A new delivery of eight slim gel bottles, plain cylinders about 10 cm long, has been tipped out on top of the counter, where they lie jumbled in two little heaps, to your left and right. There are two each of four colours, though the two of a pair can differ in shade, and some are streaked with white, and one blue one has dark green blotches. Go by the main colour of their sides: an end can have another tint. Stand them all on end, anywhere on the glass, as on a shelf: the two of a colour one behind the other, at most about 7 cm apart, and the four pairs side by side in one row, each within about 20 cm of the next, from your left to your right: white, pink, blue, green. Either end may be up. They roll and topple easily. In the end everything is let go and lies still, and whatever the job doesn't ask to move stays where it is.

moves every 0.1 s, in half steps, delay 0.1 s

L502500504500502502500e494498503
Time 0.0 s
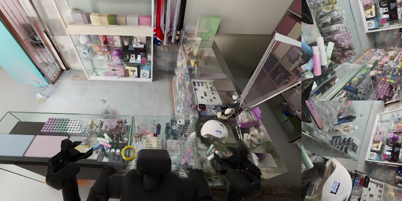C550 R612737339475558577594497533095e595749243 L393739349534558574591500458095e400749252

L511496515499510510500e481490510
L525494528496522520500e462478520
L538494537495534529500e447466529
L548498544491542535500e435454538
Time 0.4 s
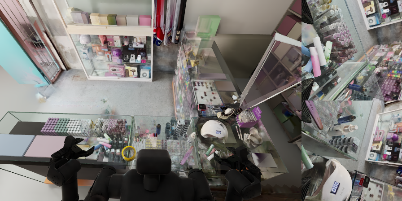C550 R612737339475558577594497533095e595749243 L395738352535562570587507451095e397747254

L554506545488546541500e428440549
L564516540486552547500e429430555
L565526532485558552500e433420559
L560538522481558554500e438412564
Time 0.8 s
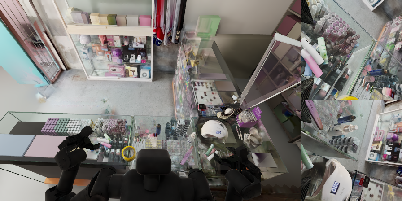C550 R612737339475558577594497533095e595749243 L408739362534579551555527421095e382733265

L551548511479558554500e446404567
L542554498477558554500e458402566
L523558490477552552500e470402565
L510558481475548551500e480406562
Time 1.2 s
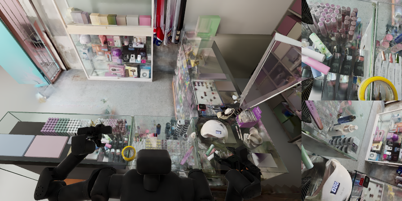C550 R612737339475558577594497533095e595749243 L418748364515595528507527404095e371714279

L496554476476544546500e489412557
L488546475478538540500e496424547
L482538476481528534500e502438540
L480526482486520525500e503456528
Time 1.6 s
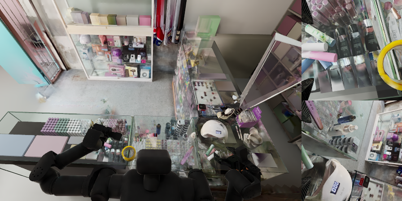C550 R612737339475558577594497533095e595749243 L417758360489599512472508404095e369697290

L489518487491512515500e503476516
L493508495497504506500e501488506
hold
hold
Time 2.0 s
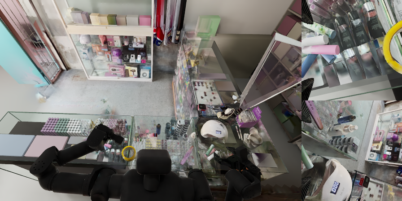C550 R612737339475558577594497533095e595749243 L415761358481598508465500406095e369692293

hold
hold
L504508500500502500460
L506516499498502500460
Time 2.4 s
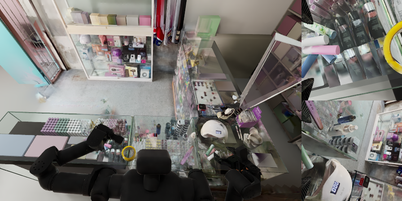C550 R612737339475558577594497533095e595749243 L415761358481598508464501407093e370691293

L508522495498500498460
L506522497498500500464
L508522495498502500480
L506522495498502500490
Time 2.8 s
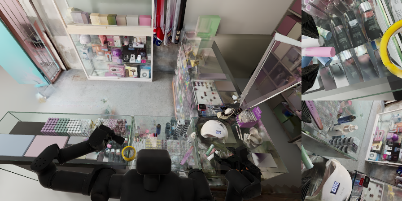C550 R612737339475558577594497533095e595749243 L417764358482598508463501407047e370689295

L502526496
L496528498e503490510
L494526499e503490508
L492520499
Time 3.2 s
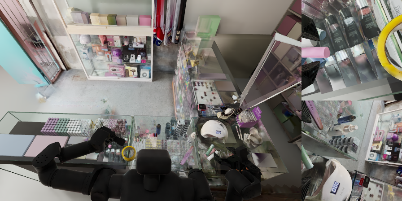C550 R612737339475558577594497533095e595749243 L417770358482598508462500407041e371687297

L492518501
L494514501
L498508498
L498504498500500500460
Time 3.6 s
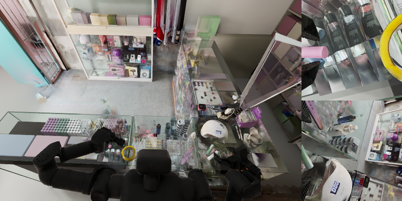C550 R612737339475558577594497533095e595749243 L416772358482598508463500407041e371687298

L498502498500498500460
L500502498500498500470
L500500498500500500481
L500500498498500500481
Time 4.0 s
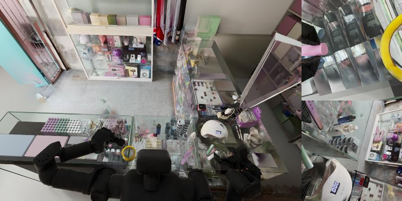C550 R612737339475558577594497533095e595749243 L416773358481598508463500407020e371687298

L502500500500500500481
L500472502
L500444500
L535438489497500484490
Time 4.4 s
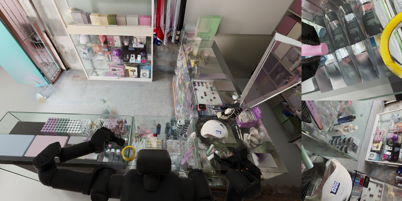C550 R612737339475558577594497533095e595749243 L416769357481598506463499407020e370687297

L568442475491500471490
L578440473491500467490
L576440473493500467490
L576440471491500467490
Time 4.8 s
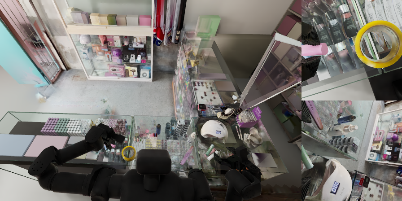C550 R612737339475558577594497533095e595749243 L429758351501600498463498407020e370690293

L575442469491502469490
L539464488498500484490
L508486501
L502496502
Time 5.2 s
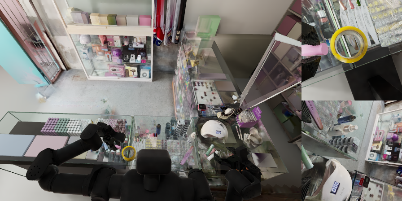C550 R612737339475558577594497533095e595749243 L440750346518598493463500407020e369690292

hold
hold
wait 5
L503502506500500496490e500506498
L512506519503494488490e499518494
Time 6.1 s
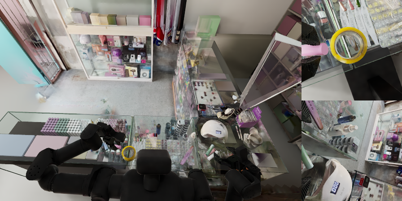C550 R612737339475558577594497533095e595749243 L441750346518598493463500407020e369691292

L523514536506486475490e497536488
L535518553507482465490e499552486
L545520568508476457490e503566490
L556514585509472449490e507578493
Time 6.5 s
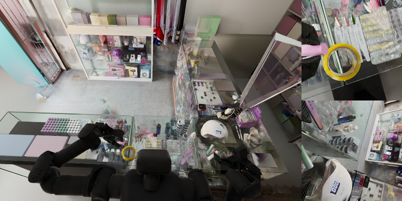C550 R612737339475558577594497533095e595749243 L447752355538592501475512404020e369698290

L565512596511470443490e516588498
L572510608510466441490e525594508
L579508609506466439490e534596517
L585504609504466441490e543594528
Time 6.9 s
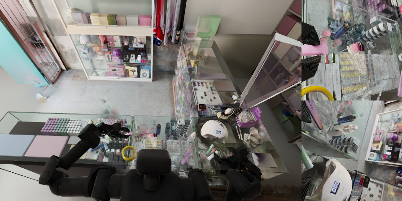C550 R612737339475558577594497533095e595749243 L461754377570568522506525403020e373716290

L588504606503468445490e550588535
L596504597501472450490e556578543
L597506587498474454490e559568547
L593506574494478462490e559556549
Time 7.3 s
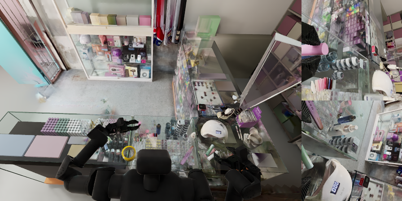C550 R612737339475558577594497533095e595749243 L479755399583537542538518409020e383733297

L586508560493482471490e554542545
L577506545496486476490e546530540
L559506529497490484490e537522529
L536504515497496492490e522512518
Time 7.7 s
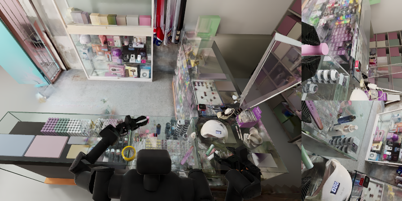C550 R612737339475558577594497533095e595749243 L495756411582522553553506415020e393741305

L517500506e509504509
L504500504
hold
hold
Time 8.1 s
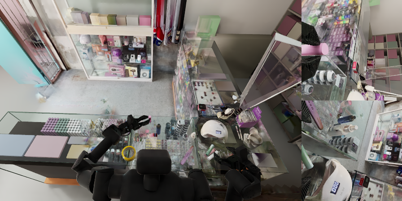C550 R612737339475558577594497533095e595749243 L498756412582521553554504416020e395742307

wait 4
L500502500
L500504500
L500506498
L500504498
L500506498
L500508500
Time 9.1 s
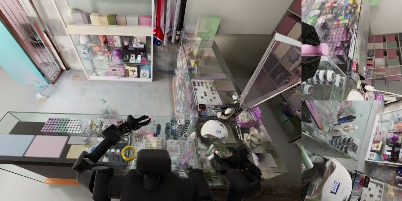C550 R612737339475558577594497533095e595749243 L498757412582520553554504416020e395743307

L500508500
L500506498
L500506498
L500506500
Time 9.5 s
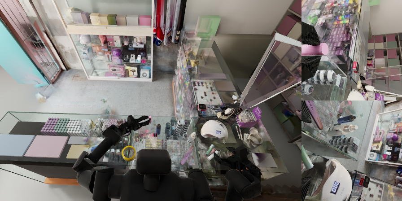C550 R612737339475558577594497533095e595749243 L498757412582520553554504416020e396743307

L500508500
L500506500
L500506498
L500506498
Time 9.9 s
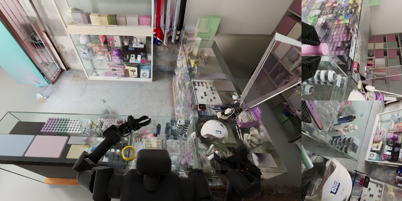C550 R612737339475558577594497533095e595749243 L498758413582520553554504416020e396743307

L500508498
L500506500
L500506500
L500508498
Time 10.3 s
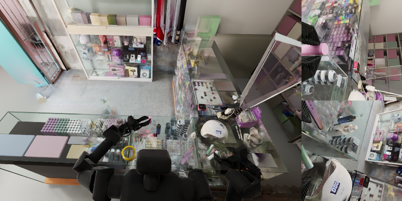C550 R612737339475558577594497533095e595749243 L498759412582520553554504416020e396743307

L500508498
L498508498
L498510498
L498512498
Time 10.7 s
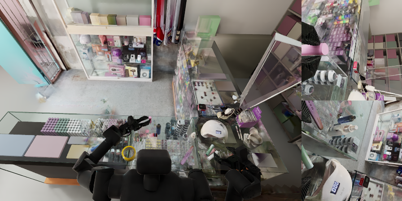C550 R612737339475558577594497533095e595749243 L498759412582520553554504416020e396743307

L500514498
L500500500500500500490
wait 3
L500502500500500500521
L500502500500500500521
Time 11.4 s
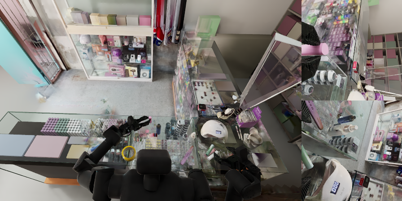C550 R612737339475558577594497533095e595749243 L499759413582519553553504416021e396744307

L500502500500500500518
L500502500500500500508
hold
hold
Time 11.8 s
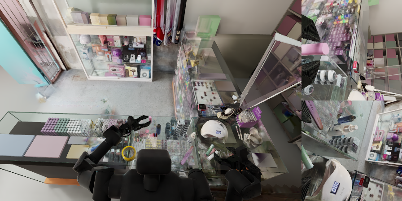C550 R612737339475558577594497533095e595749243 L499759412582519553553504416039e396743307

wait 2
L479458488
L459418474
L454420462495506513500
L463450449488512525500
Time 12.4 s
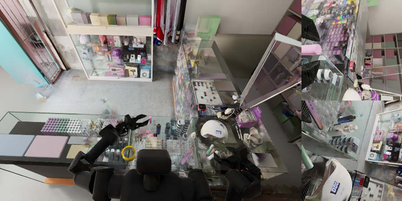C550 R612737339475558577594497533095e595749243 L494750409583521552553503415040e390738305

L467452449489514529500
L467450447489514529500
L479464472496508516500
L494480499
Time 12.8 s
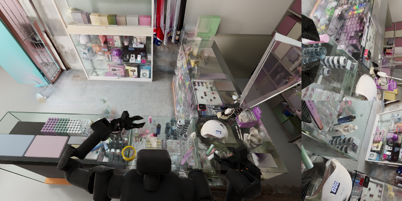C550 R612737339475558577594497533095e595749243 L487742398581541541544503410040e382725307

hold
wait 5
L490506499500500502500e495496494
L461522496501500510500e484486479
L423540491502498522500e470468463
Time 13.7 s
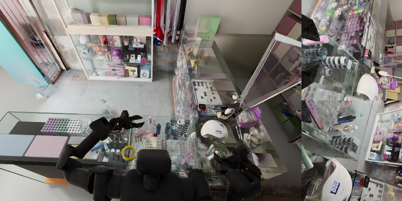C550 R612737339475558577594497533095e595749243 L485742398580543541543504410040e380722307

L390556480501500534500e459450452
L366566466498502544500e457430444
L351568454495506555500e459410446
L346562442494514563500e467390453
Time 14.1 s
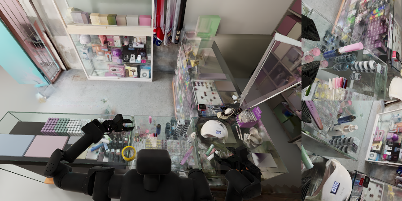C550 R612737339475558577594497533095e595749243 L461754393566564540539516409040e373711298

L347550434490520567500e479376466
L359538427485526572500e493370485
L371516432483528572500e508372503
L389510428479538576500e525368526
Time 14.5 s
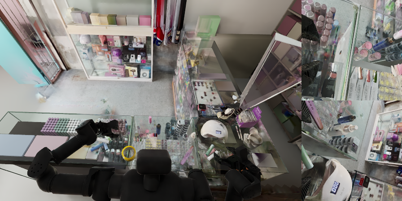C550 R612737339475558577594497533095e595749243 L430763380533591527516522404040e370687292

L418504439478538568500e536386541
L441496453479534556500e541410546
L463490467482530546500e541432546
L480492478485524534500e534454539
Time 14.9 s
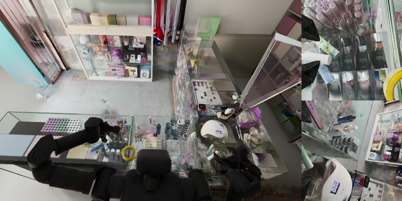C550 R612737339475558577594497533095e595749243 L412762369492599510484508402040e376666298

L493498487490516519500e521474526
L499500494497508506500e509490511
hold
hold
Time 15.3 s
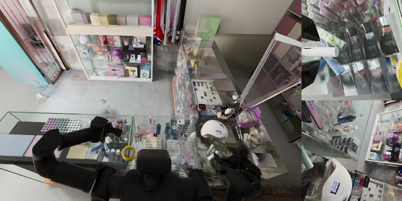C550 R612737339475558577594497533095e595749243 L410761367481598505475500403040e380660303

hold
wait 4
L502512500
L504524498
L504530496
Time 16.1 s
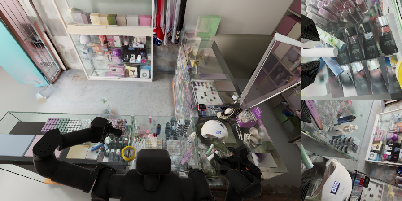C550 R612737339475558577594497533095e595749243 L411763367481598506474501403040e380660303

L502524496
L498524498
L496526502
L494522501
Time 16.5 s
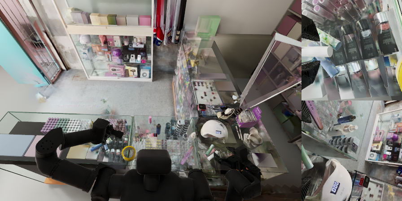C550 R612737339475558577594497533095e595749243 L411767367481598506473500404040e380662305

L494520501
L494520503
L494514501
L496506502
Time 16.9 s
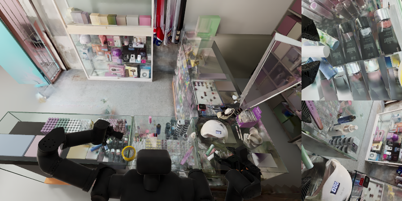C550 R612737339475558577594497533095e595749243 L410772367481598506473500404040e380664307

L496504502500500502460
L496502502500500502460
L498500502500500500471
L498498502500500500481
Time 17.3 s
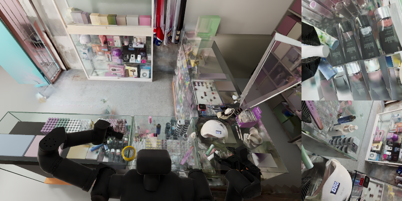C550 R612737339475558577594497533095e595749243 L410773367480598505473500404020e380664308

L498498502500500500481
L498500502500500500481
L498472500
L500444500
